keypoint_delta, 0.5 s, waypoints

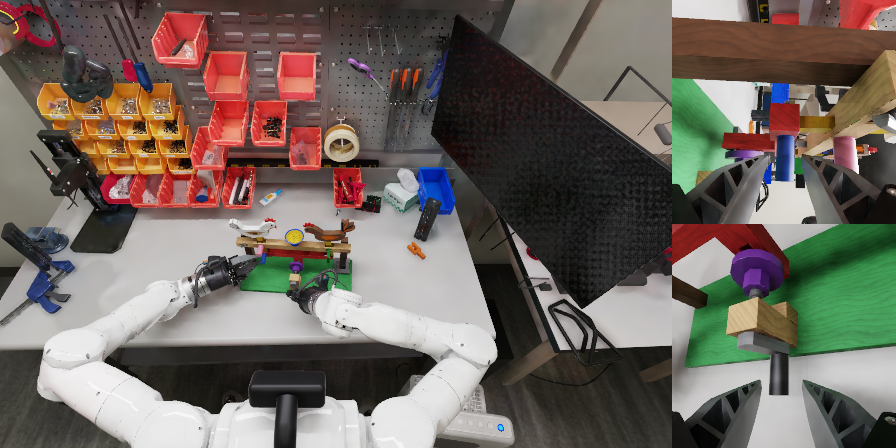R -79 982 486, -41 75 52, 86 50 -5, 29. L -221 932 584, 88 -5 47, -7 -100 2, 24. Camera 1046, 3 78 62, 100 -3 0

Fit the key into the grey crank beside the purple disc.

R552469502496496504505498508 L488501494498496502499505502
